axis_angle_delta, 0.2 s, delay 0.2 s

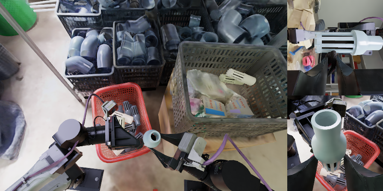R 138 -11 631, 44 90 -3, 90 -44 1, 44. L 137 47 602, 23 -97 0, 1 1 100, 15. Camera 55 25 1082, 46 3 -89, 11 -99 2

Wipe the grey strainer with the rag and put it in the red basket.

right position: -0.2 0.0 0.5; rotation: 0.29 -0.10 0.95 1.3; gripper: 0.0
left position: -0.1 0.2 3.4; rotation: 0.29 0.41 0.87 1.3; gripper: 0.0
